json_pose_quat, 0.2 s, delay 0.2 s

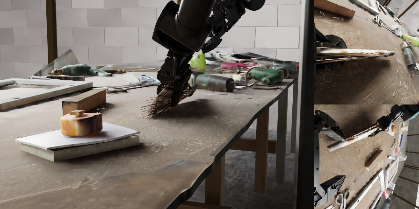R 225 -377 175, 55 61 -57, 81 -57 17, 101. L 246 -77 35, 27 -71 -65, -88 8 -46, 19. Camera -23 1308 243, 21 -96 -16, -98 -21 0
{"right": {"position": [0.225, -0.377, 0.175], "rotation": [0.142, -0.768, -0.444, -0.439], "gripper": 0.101}, "left": {"position": [0.246, -0.077, 0.035], "rotation": [0.116, 0.544, -0.727, 0.404], "gripper": 0.019}}

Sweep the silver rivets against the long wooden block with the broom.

{"right": {"rotation": [0.141, -0.768, -0.445, -0.439], "gripper": 0.100}, "left": {"position": [0.272, -0.079, 0.034], "rotation": [0.107, 0.557, -0.717, 0.406], "gripper": 0.000}}
